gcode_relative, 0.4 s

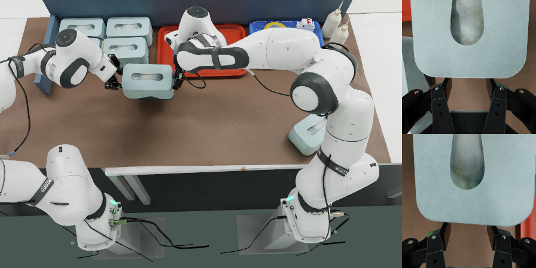R 450 96 114, -11 28 -95, 99 -4 -13, 52. L 466 318 115, 21 -25 -95, -97 5 -22, 54. Camera -292 11 1175, 43 -1 -90, -2 -100 0

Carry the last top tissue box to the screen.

T1 G91 G1 X2.9 Y35.5 Z-4.0 A0.1 B-0.1 C1.6 S52.3
T2 G91 G1 X0.5 Y35.8 Z-4.7 A0.4 B0.1 C1.7 S53.6
